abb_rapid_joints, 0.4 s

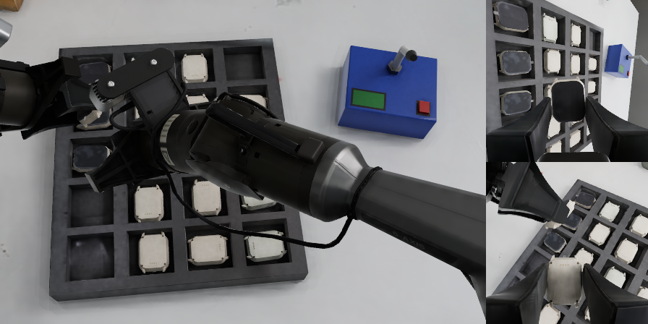R joints 41 103 -74 -11 30 29, 272 88 164, 41 46 -79, 61 -78 -14, 37. L joints 8 91 -50 -58 50 28, 326 160 145, 30 -64 -70, 7 -72 69, 38. Camera -10 0 724, 41 -5 -91, -1 -100 5
T_ROB_R: MoveAbsJ [40.7,102.5,-74.4,-11.2,29.8,29.0], vmax, fine, tool0;
T_ROB_R: g_MoveTo 37.1;
T_ROB_L: MoveAbsJ [8.4,91.3,-50.0,-58.0,49.7,27.7], vmax, fine, tool0;
T_ROB_L: g_MoveTo 38.1;

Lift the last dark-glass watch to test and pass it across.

T_ROB_R: MoveAbsJ [61.1,120.9,-98.4,-29.1,59.6,76.4], vmax, fine, tool0;
T_ROB_R: g_MoveTo 26.3;
T_ROB_L: MoveAbsJ [10.5,92.2,-51.7,-63.3,49.7,19.2], vmax, fine, tool0;
T_ROB_L: g_MoveTo 27.1;
